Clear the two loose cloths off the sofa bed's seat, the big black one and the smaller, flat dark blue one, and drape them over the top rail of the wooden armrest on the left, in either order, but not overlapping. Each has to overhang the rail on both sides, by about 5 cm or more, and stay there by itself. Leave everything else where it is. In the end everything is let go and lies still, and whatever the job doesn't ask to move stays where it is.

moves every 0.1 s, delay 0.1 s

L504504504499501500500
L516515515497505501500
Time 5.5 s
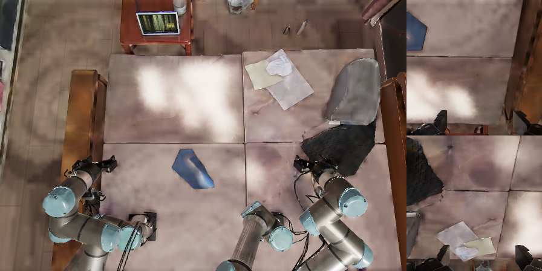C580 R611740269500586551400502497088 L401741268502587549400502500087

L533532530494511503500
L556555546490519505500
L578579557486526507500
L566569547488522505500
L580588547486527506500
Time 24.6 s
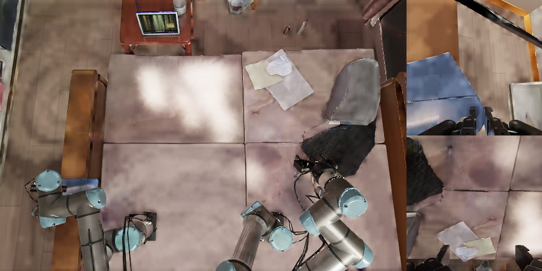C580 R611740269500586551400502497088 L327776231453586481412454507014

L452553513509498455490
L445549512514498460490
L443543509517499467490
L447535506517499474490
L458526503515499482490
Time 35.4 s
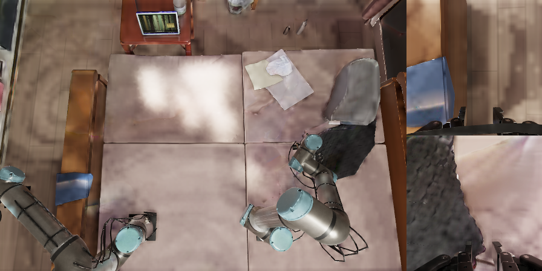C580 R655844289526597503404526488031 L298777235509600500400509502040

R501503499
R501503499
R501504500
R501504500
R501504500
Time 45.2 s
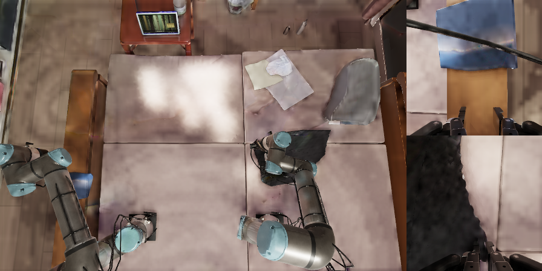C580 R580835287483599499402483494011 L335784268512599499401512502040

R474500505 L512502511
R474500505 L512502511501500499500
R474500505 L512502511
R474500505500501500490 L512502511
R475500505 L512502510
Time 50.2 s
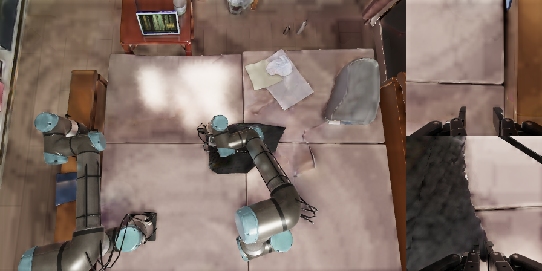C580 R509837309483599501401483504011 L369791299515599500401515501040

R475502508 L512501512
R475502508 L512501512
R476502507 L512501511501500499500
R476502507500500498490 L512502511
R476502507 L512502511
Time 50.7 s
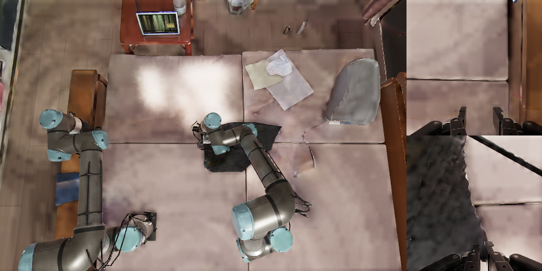C580 R502837311484599500401484504011 L373791302515599500401515501040

R476502507 L512502511
R476502507 L512502512
R476502507500499498490 L512502512
R476502507 L512501512
R475502507 L512501512
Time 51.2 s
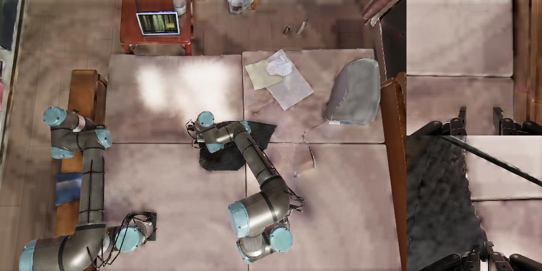C580 R496838313486599501401486504011 L376792305516599500401516501040

R476502506499500498490 L512501511
R476502506 L512502511
R476503506 L512502511
R476503506499499498490 L512502511
R476503506 L513502511
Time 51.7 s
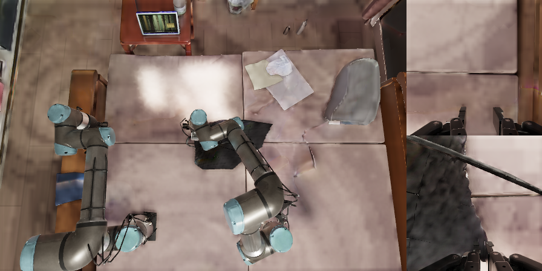C580 R489838315488599500401488504011 L379793308516599500401516501040

R475503506 L513502511500500499500
R475503506500499498490 L513501511
R475504506 L513501512
R476504505 L512501511
R476504505500500497490 L511501511
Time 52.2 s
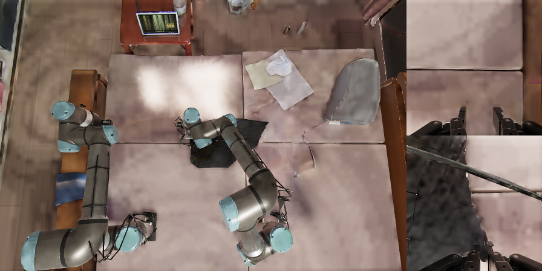C580 R481839317489599500401489503011 L383794311516599500401516501040

R476504504500499496490 L510502510
R476504504499499495490 L510502510
R476505504499499495490 L510501509
R476505504499499495490 L510501509
R476505504499499495490 L510501509
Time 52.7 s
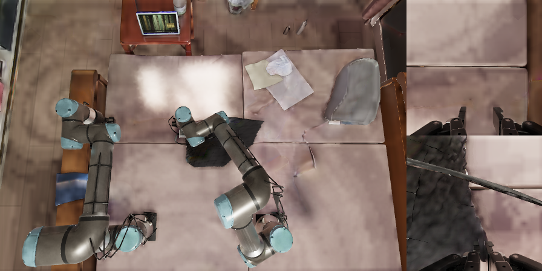C580 R475841319493600500400493503011 L386794314517599500401517501040

R475505504500499495490 L510501509
R476505503500499495490 L509501509
R476506503500499494490 L507501507
R476506502500499494490 L505500505
R477507502499499493490 L503500503
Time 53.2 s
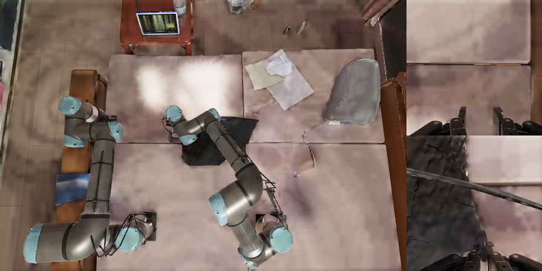C580 R468842320499600500400499502011 L388795316517599500401517501040

R478506501499499493490 L502500502
R479506501499499493490 L501500502
R480506501499499494490 L501500502
R482505501500499494490
R483505500500499495490
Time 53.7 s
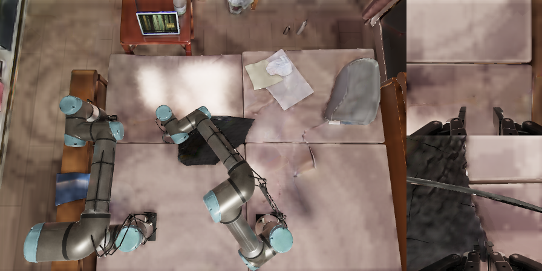C580 R461844321506600500400506501011 L389795316517599500401517501040

R485504500500499495490
R486504500500499496490
R489503500499499496490
R490503500499500497490
R491503499499500497490
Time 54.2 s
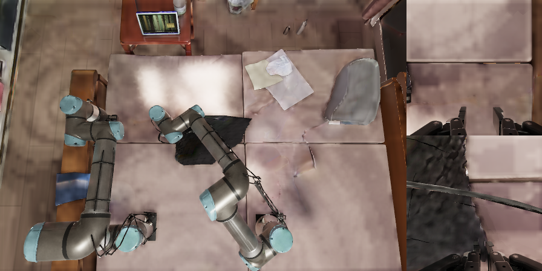C580 R457845321511599500401511500011 L389795317517599500401517501040

R491503499
R492503499500500497490
R492503499
R493502499
R493502499500499498490
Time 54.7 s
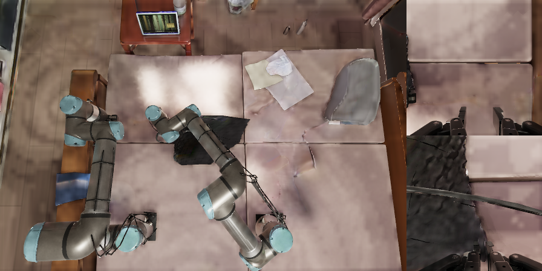C580 R455846322513599500401513501011 L389795317517599500401517501040

R494502499
R494502499
R495502499499499498490
R495502499
R495502499
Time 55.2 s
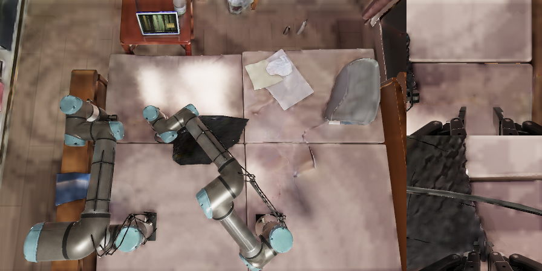C580 R453846322515599500401515500011 L389795317517599500401517501040

R495501499
R495501499500500498490
R495501499
R495502499
R495502499
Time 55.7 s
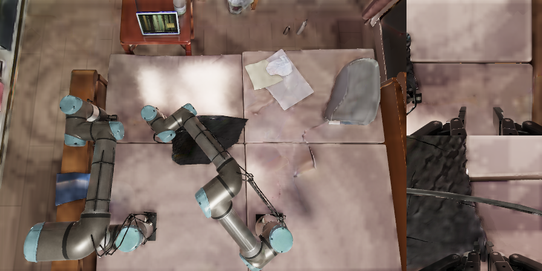C580 R452847322516599500401516500010 L389795317517599500401517501040

R496502499500500498490
R497501498
R497501498
R498501498
R498501498
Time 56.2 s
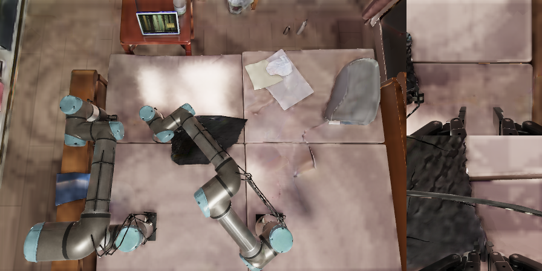C580 R451847322518598500402518500010 L389795317517599500401517501040

hold
hold
hold
hold
hold
R501500500499500501530
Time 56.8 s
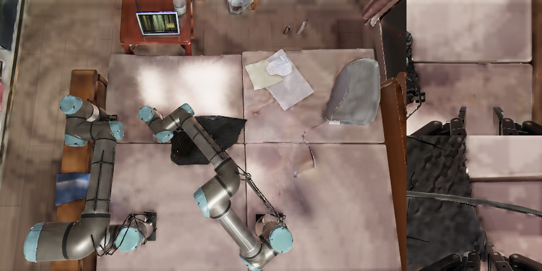C580 R451847321518598500402518500010 L389795317517599500401517501040

R501500500500500501530
R501500500500500501530
R501499501500500500530
R501497502500500500521
R500497502500500500507
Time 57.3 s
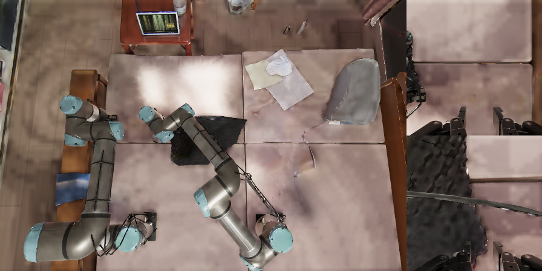C580 R451848321518598500402518500037 L389795317517599500401517501040

R500498502
hold
hold
hold
R500502499
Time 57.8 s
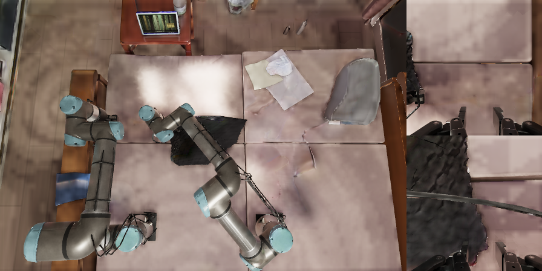C580 R451846322518598500402518500040 L389795317517599500401517501040

R500502499
hold
R500484499
R500466499
R500466500
R499469500
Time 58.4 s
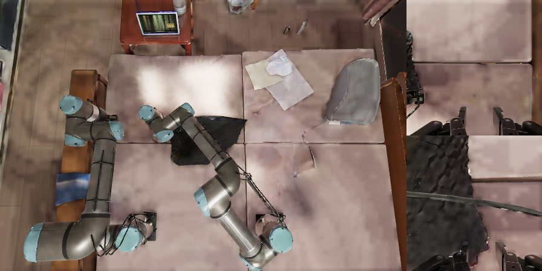C580 R451845321518598499402518499040 L389795317517599500401517501040

R499479501
R500487500
R499492500
R500494500
R500497500
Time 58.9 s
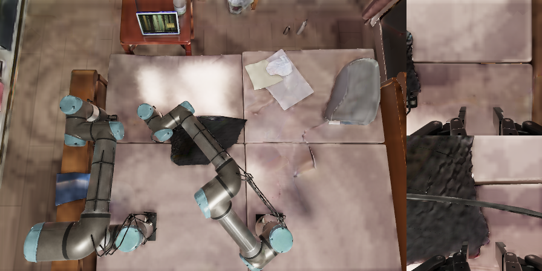C580 R451839322518598499402518500040 L389795317517599500401517501040

hold
hold
R500503500
R500503500
R500502500
R500502500
R500502500
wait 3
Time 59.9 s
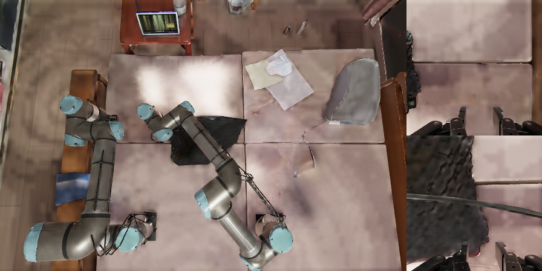C580 R451838322518598500402518500040 L389795317517599500401517501040

R504497502
R515487506
R533472511499500501500
R557453517
R581435520499500503500
R605420519498500504500
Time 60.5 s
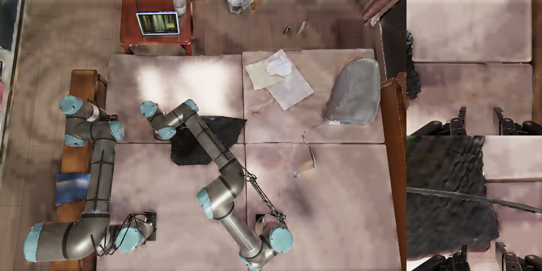C580 R458833324518598499402518499040 L389795317517599500401517501040

R588434514499500503500
R604427507499501504500
R619422496499501504500
R598437494499501504500
R616431482499501504500
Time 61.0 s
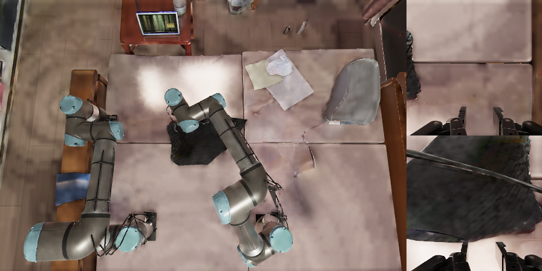C580 R487812329514599497401514500040 L389795317517599500401517501040

R586450483499500503500
R605444470500500504500
R620441453500500505500
R599452458500500504500
R610453441500500504500
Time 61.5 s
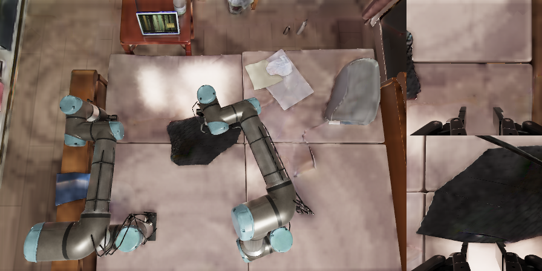C580 R519794323510599496401510500040 L389795317517599500401517501040

R613459425501501505500
R589469437501501504500
R592474422501501504500
R588483411502500504500
R568489427501500503500
